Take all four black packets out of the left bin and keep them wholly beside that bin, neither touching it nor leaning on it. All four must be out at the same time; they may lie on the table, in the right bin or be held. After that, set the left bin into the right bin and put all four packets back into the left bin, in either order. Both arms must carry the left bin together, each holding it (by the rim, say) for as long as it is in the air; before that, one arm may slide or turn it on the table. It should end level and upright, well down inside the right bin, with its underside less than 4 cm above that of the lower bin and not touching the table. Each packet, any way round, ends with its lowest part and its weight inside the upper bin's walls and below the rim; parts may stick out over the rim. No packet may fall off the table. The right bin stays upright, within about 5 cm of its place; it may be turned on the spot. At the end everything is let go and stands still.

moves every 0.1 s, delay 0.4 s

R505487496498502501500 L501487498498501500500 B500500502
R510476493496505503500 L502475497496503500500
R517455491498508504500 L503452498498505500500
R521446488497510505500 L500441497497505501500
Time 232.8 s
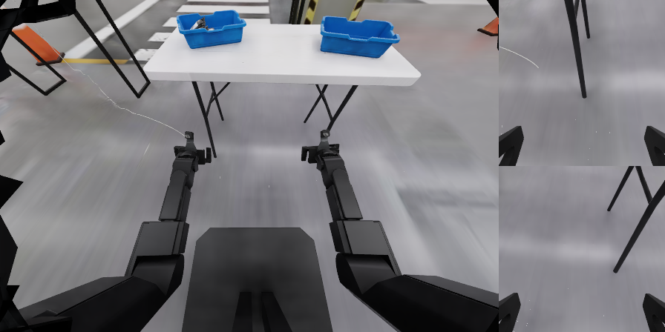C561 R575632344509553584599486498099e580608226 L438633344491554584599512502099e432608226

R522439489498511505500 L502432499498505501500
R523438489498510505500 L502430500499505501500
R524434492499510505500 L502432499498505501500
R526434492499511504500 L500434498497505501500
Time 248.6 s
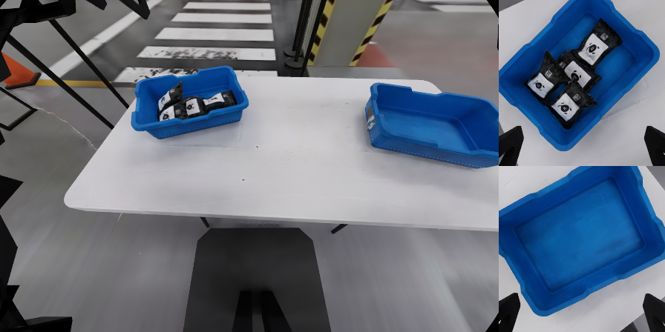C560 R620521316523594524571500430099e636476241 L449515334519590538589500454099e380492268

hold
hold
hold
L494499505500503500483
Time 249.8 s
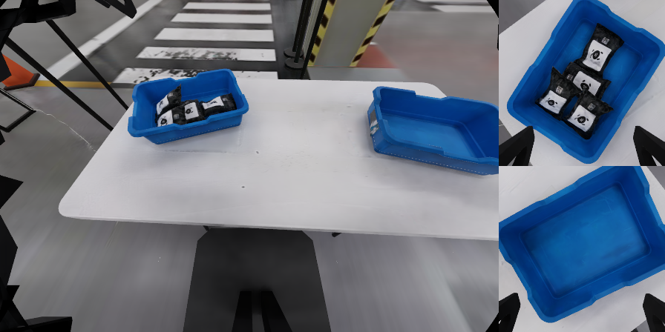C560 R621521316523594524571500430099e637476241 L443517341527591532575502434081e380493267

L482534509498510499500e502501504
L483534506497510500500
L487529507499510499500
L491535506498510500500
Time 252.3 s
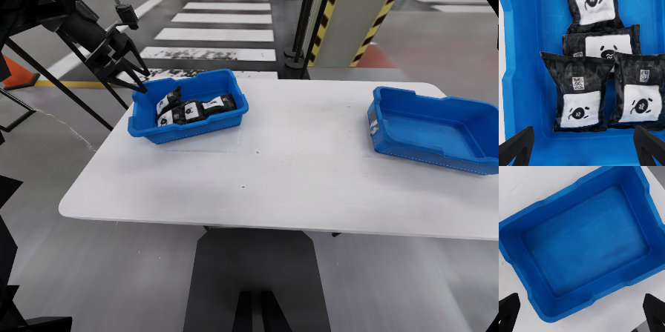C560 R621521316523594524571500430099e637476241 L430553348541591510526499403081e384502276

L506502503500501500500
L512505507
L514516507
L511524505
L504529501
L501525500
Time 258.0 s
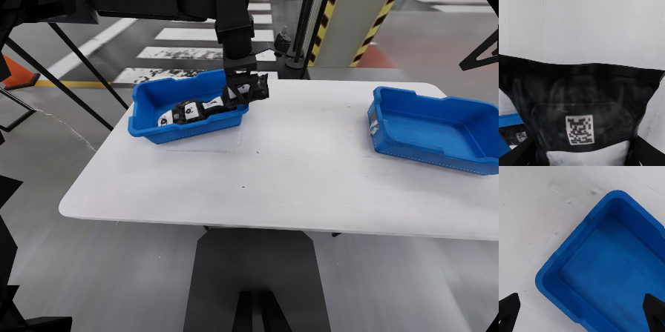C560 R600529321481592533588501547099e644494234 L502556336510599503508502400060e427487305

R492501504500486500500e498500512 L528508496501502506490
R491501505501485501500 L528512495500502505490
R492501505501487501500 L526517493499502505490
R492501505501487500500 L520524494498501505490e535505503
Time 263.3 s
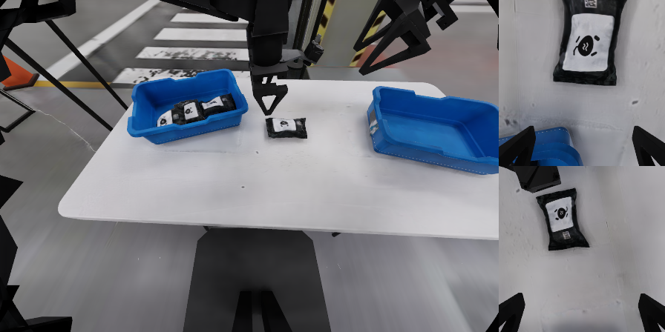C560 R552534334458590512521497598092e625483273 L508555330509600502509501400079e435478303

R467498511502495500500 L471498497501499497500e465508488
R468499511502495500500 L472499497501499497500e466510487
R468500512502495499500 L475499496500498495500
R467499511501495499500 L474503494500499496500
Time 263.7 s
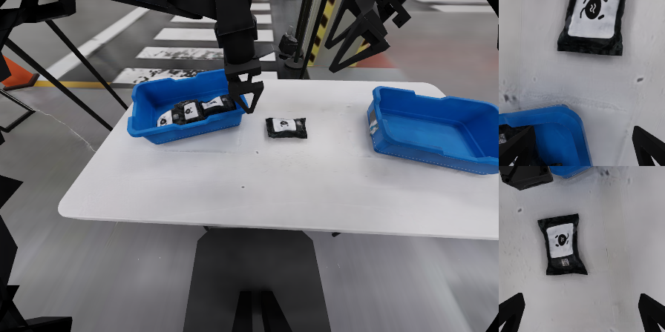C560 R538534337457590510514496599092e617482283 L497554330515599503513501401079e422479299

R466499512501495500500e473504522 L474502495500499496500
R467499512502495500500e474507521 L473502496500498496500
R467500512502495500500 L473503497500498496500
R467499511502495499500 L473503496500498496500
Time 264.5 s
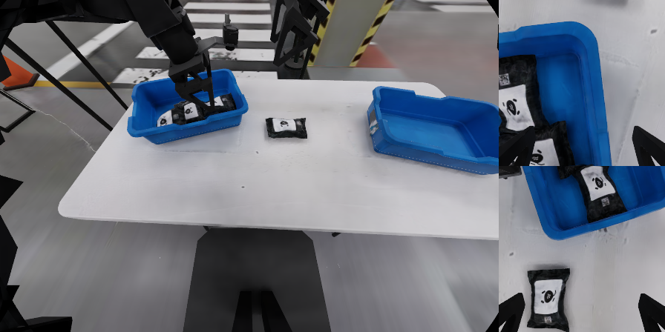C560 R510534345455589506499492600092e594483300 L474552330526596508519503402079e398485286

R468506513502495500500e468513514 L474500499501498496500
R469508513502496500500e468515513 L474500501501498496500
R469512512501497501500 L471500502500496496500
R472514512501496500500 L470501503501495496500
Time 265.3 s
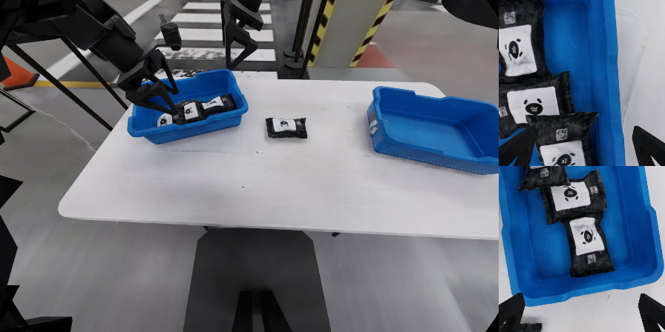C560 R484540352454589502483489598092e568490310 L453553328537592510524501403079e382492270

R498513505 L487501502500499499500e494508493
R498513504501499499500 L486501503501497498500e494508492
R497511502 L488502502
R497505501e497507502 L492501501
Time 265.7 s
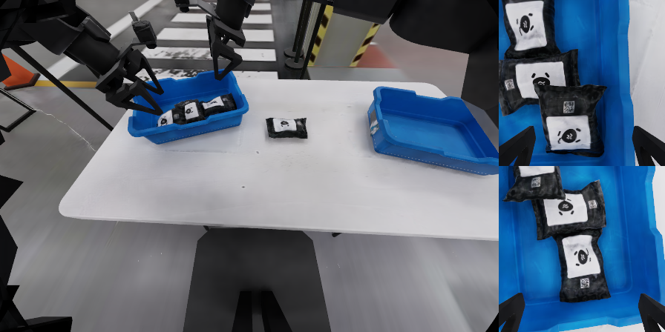C560 R477547354454589501478488597092e559495313 L445553327540591511526500403079e378495264

R500505501500499500500e500507502 L494501502
R500506501 L494500501
R501507502501499499500 L492500502500499499500
R500507501 L491500502
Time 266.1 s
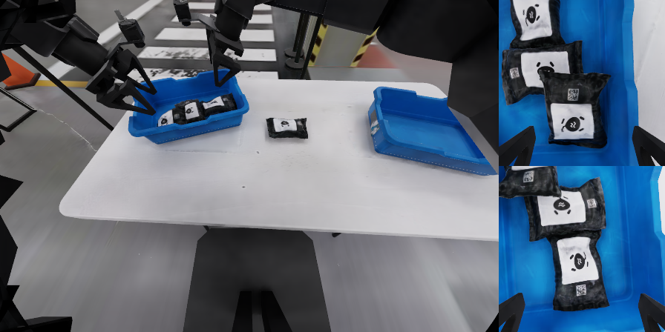C560 R476552355455589501477487597092e558498313 L441553328542590513528501404079e376497262

R499507500 L491501502
R500504500 L495502502
R501501501 L497502501
L498502501
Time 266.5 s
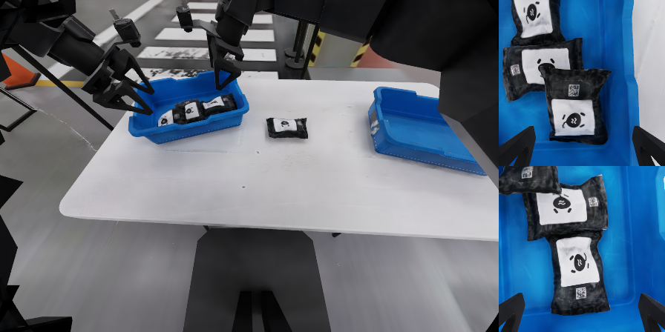C560 R476554355454589500476487596092e558500314 L440553328543589513528501404079e376497261

L498502501
L498502501
L498502501
hold
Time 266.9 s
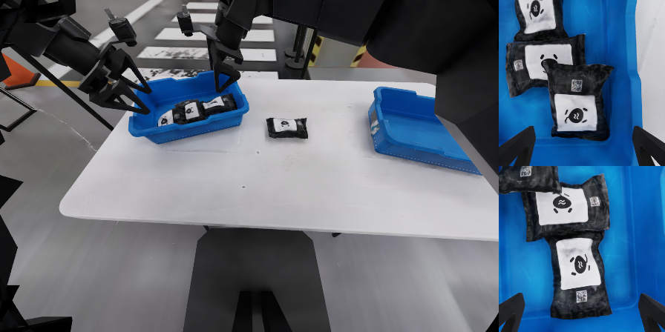C560 R475555355454589500476488596092e557501314 L439553328543589513528501404079e376497260

hold
hold
hold
R495503501499500499500 L506502504500499500509
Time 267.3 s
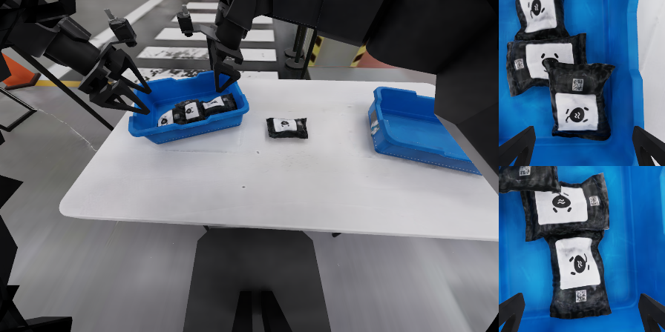C560 R475556355454589500476488596092e556501314 L438553328543589513528501404079e376497261

R488507502498501499500 L511505509500498500509
R487518501497504498500 L513515508499499500505
R492530500495505497500 L515524508
R499536499495503498500 L509529503
R501532501497503499500 L506527500499500500500
R503522501498502498500 L504518500
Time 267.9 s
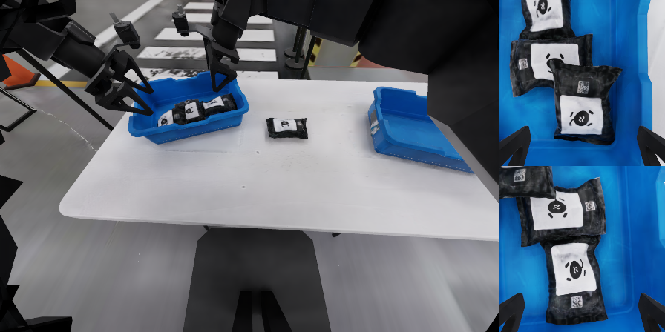C560 R471557356455589500477488597092e553503314 L440556331543589515532501405087e376498262

R502517500 L504514498
R500515500e500513501 L504513499
R501517499e502514501 L505512499
R498512497498501502500 L505510499
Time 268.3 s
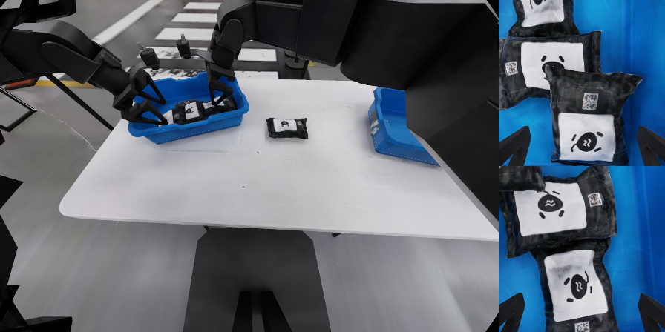C560 R471569356457590497480493598092e550509315 L441566332543589515533500405087e377501266

R500505500 L505507499
R500503499 L505508498
R500506499 L505510498
R500508498 L505512497
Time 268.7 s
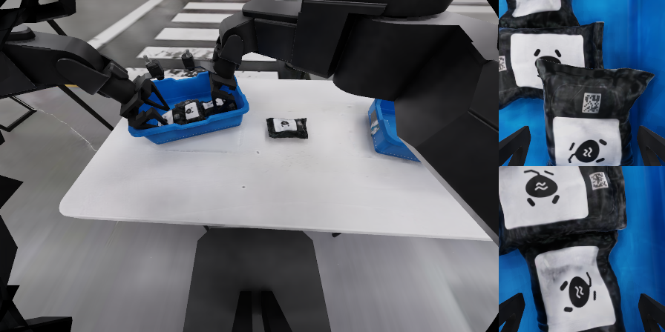C560 R471575356458591497480494598092e549512315 L441570332544589516533501406087e378503267

R500509498 L504514497
R500507499 L503514495497501501500
R500504499 L503514494497501502500e501508505
R500502499 L503508495498501501500e501506503
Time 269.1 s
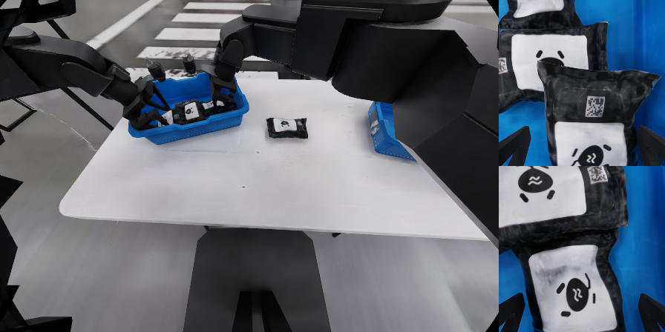C560 R471576356458591498480493598092e549513315 L442571333544588517533502406087e378504267

L504508495498502500500
R500502499 L503504496
R501502499 L502502497
L502502497
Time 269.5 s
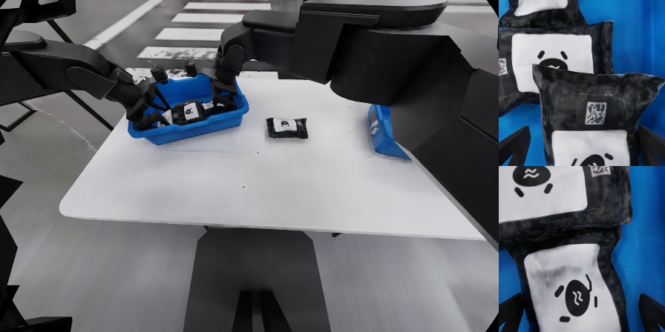C560 R471578356458591498481493598092e549515315 L442574333544588517534502406087e378505268

L502502498
L502502498
L502502498
L502501498
L502501499
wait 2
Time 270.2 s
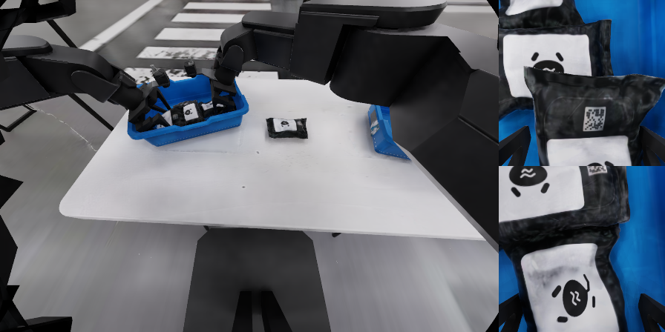C560 R471578356457590497481494598092e549515315 L442575332544588516532501405087e378506268

R500497501 L500498500
R500497501 L500497500
R500497501 L500497501
R500497501500500500460 L500497501500500500460
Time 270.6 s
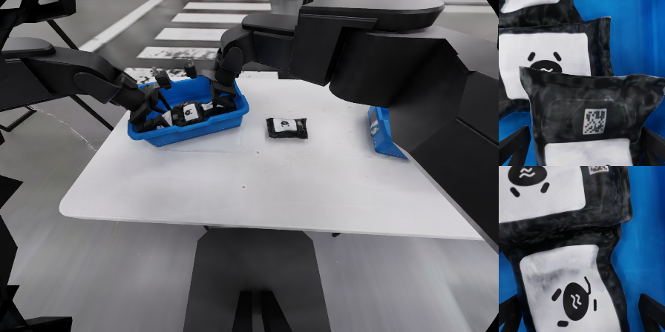C560 R471579355457590497480494598092e549515315 L442575332544589515532500405087e378506269

R500497501500500500460 L500497501500500500460
R500497502501500500460 L501497502501499500460
R501497502501500500460 L501496501501500500460
R501498501500500500460 L501497500500500500460
R500499500500500500460 L500497501500500500460
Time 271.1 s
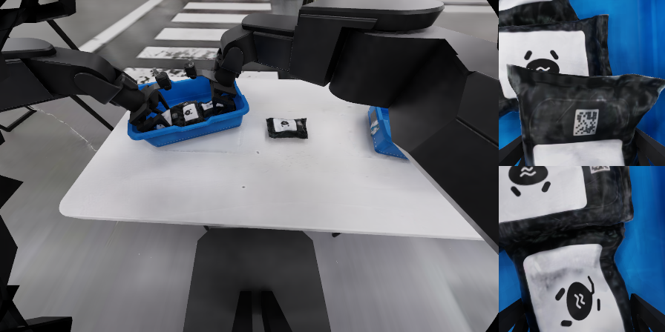C560 R471579355457590497480494598067e549515315 L442576332543589514532500405068e378506269

R500499500500500500460 L500498501
R500487500 L500484501
R500475500 L501470500
R502459501 L509454500502502502490
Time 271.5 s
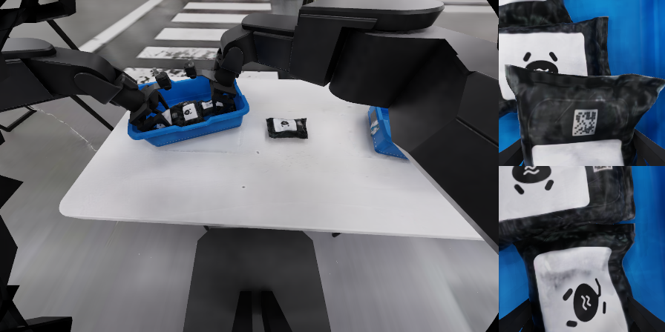C560 R471579355457590497480494598065e549515315 L442576332543589515532500405068e378505269

R504447502501501501490 L517447496501504504490
R512451502501502501490 L526458493502505503490
R518460501501502501490 L532472494502505502490
R515475499e521492499 L525487491500505501490
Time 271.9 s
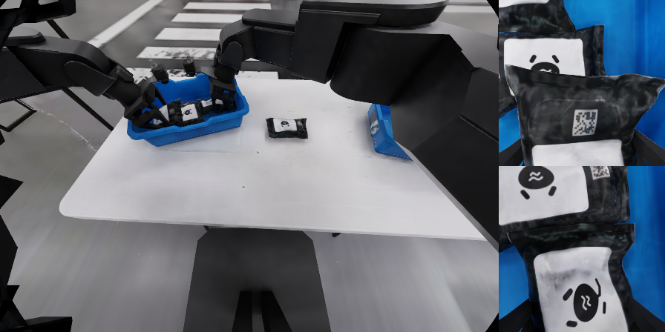C560 R471573355459591496481496598065e550512315 L442568331540591512532499405068e379502268

R518483499500501501490e522498500 L526490491501505502490e506499509
R520487497 L530489490500503502490e508498512
R529492497499501501490 L541491485499506501490
R531494499 L540497483499506503490
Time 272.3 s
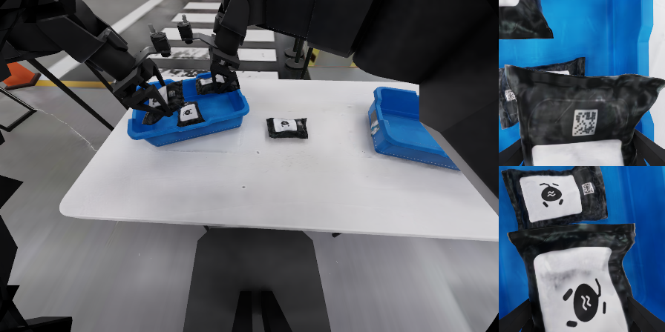C560 R478558357459591498485495599065e557505314 L451557329537592511527500404068e381497270

R530495497500501500490 L539498484499506503490
R528495497 L537497484499506503490
R528495496500500500490 L537496485500505503490
R529495497499501500490 L537496485500505503490e521497522
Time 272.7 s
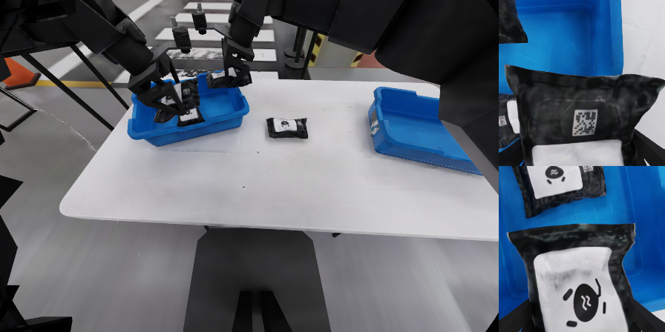C560 R487556357458591498487496599065e567504314 L463554326533594510526501403068e385496276

R530495498e528503494 L537496484499506503490e523497523
R531495499500501500490e528503493 L539497484499506501490
R528495498 L537500484499505503490
R530502496499501500490 L536499484499505503490
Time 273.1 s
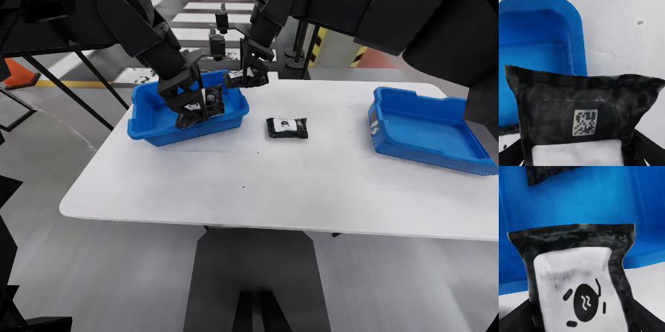C560 R499556356458591498489498599065e577504312 L476554321528596508521502402068e393493285

R530503496 L537499485499506503490
R529504496499501501490 L536499485499505503490
R529505497499502501490 L536499486499504503490
R530507496499502500490 L536500485499505503490
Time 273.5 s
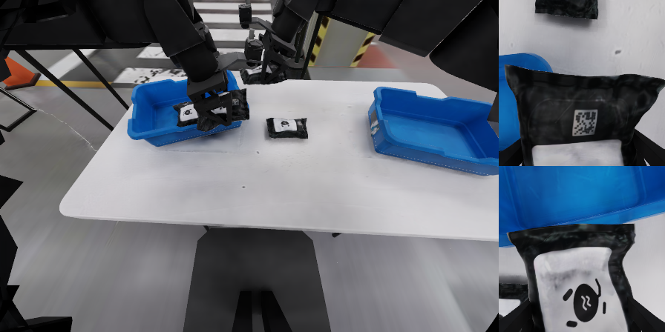C560 R511554357459591500492497600065e587505309 L491554317525597506516502401068e404492294

R529507497 L535502486500505503490
R529509497499501500490 L535503488499504502490
R527512498 L533506489499504503490
R527514498499502500490 L533509492499503503490e542495511
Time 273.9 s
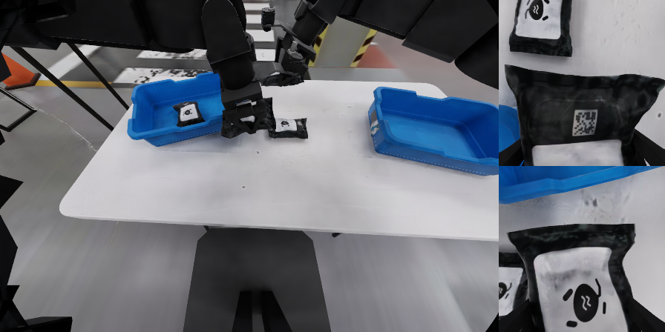C560 R523556357459591500494498600065e596506306 L505556312520598504511501401068e419490302

R525518498 L531515492499502503490e542498510
R523520498499502500490 L527520493499502504490
R517522498 L522523495499502503490
R512522498499501501490 L517526498499501503490
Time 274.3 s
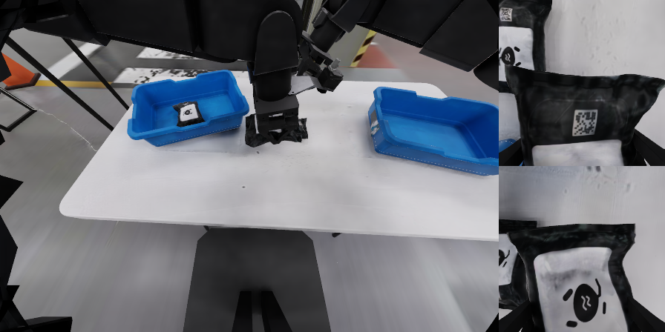C560 R534560356460592500496499600065e602508303 L518558306516599502504501400068e434489308

R507516499 L510521499
R506513500499502500490 L506517502500500501490
R504510501 L503515503500501501490
R503510500 L502515502
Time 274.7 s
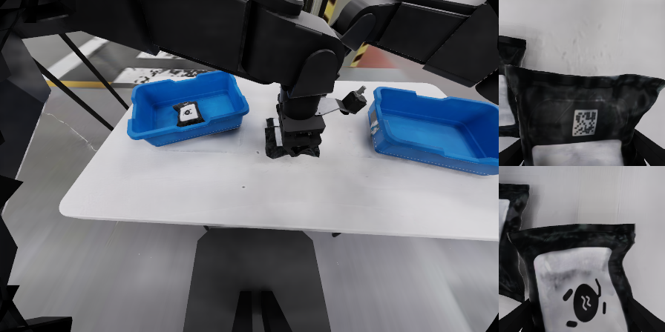C560 R541569355460592499497499600065e606513301 L527567303511599500501500400068e447491311

R503510500 L503513501
R502506500 L502508501
R502504501 L501507501
R502504501 L502507502
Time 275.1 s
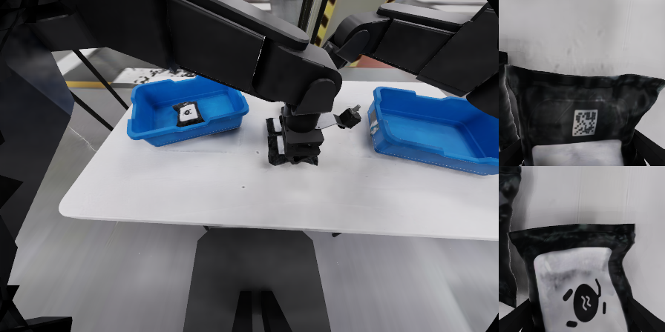C560 R542574355461592499497500600065e607516301 L528573303509600500500500400068e451495312

R501506500 L501509502500500501490
R500507499 L502509502
R500506500 L502508502
R500502500 L501505501
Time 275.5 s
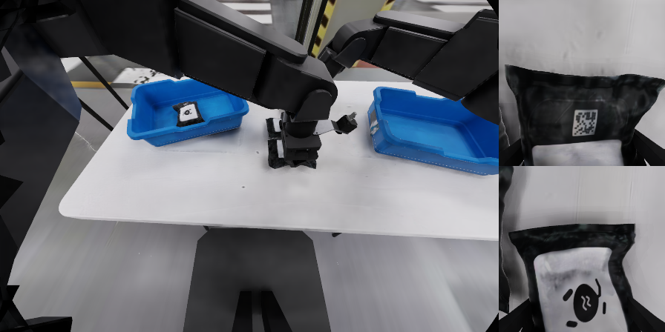C560 R543576356461592499498500600065e607518300 L529576303510600500499500400068e452497313

L501502501
L501501502
L501500502
L501500502
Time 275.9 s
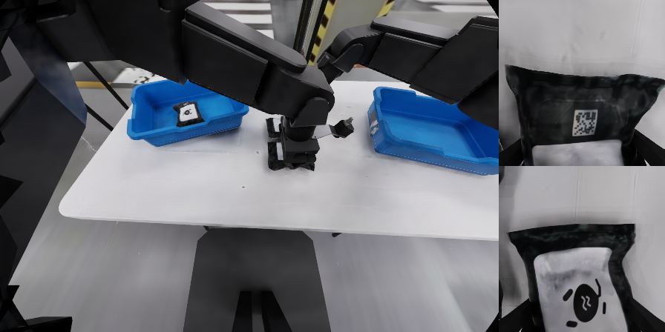C560 R543578356461592499499500600065e607519300 L529578303508600500499500400068e453498313

L501501502
L501501502
L501500500
hold
hold
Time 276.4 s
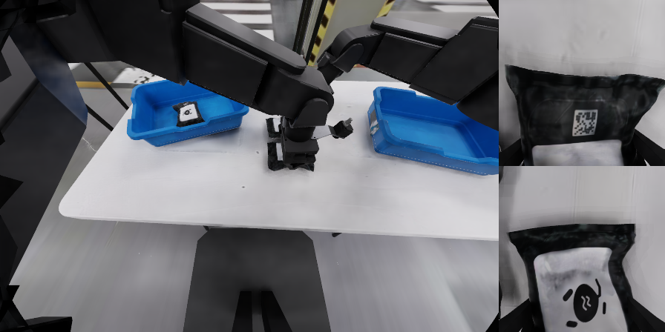C560 R543578356460592499499500600065e607519300 L529578303509600500499500400068e453498313

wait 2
R500500500500500500521 L500499500500500500521
R500500500500500500521 L500499500500500500521
R500499500500500500518 L500499500500500500519
hold
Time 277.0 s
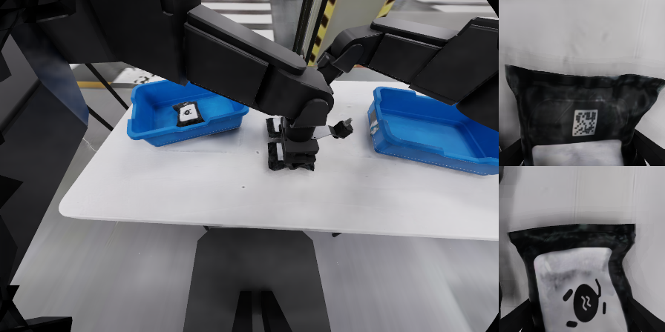C560 R543578356460592499499500600065e607519300 L529579303509600500500500400068e454498313

hold
hold
hold
R500495500 L500486500
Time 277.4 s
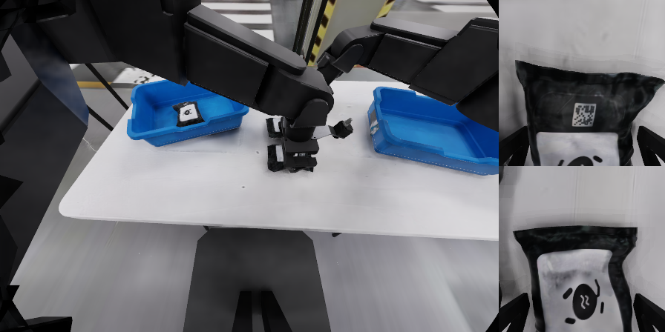C560 R543578356460592499499500600084e607519300 L529579303509600500500500400087e454498313

R500490500 L500472500
R500485500 L496462503500504499500
R501482501 L491458508502509499500
R502480502 L486463511502507500500
R503481500501502499500 L480470514501507500500
R503481499 L475475517501509500500
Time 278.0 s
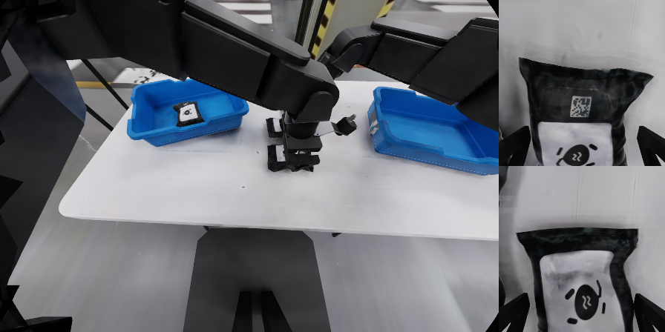C560 R542577355459591498499501600084e607518300 L529572302508600499495499400087e452495312

R503480499500504498500 L469480523501508500500e470479488
R502480500500506498500 L469482524502508499500e472479487
R502481497501505498500 L466486525503507501500
R503482497501506498500 L466490523502508500500
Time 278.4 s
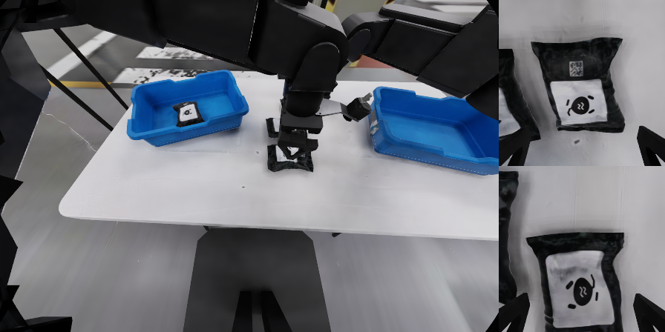C560 R542570355459591499501501600084e608515300 L522562304506600498478499403087e445487309

R503482496500505499500 L466493522501508500500
R503481496500505499500 L466494522501507500500e477493490
R504482497500506498500 L466495522501507501500e479494491
R504482496500505498500 L464493523502508502500
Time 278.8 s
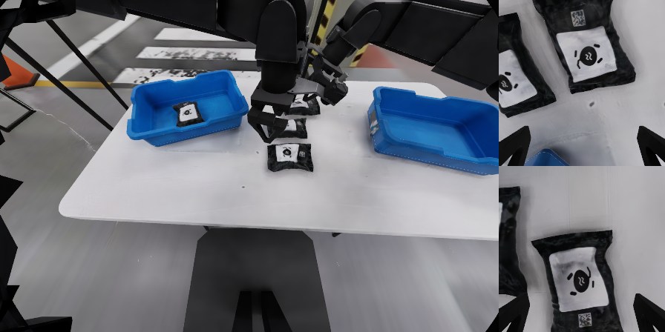C560 R543564356461592504512501599084e610511298 L511557311506600498461501408087e436483306

R504482496500505498500 L466494523502508500500
R504482495501506498500 L467495522501507499500
R506483494501506499500 L468496520500508499500
R507483492500505499500e507480490 L468498520500508499500
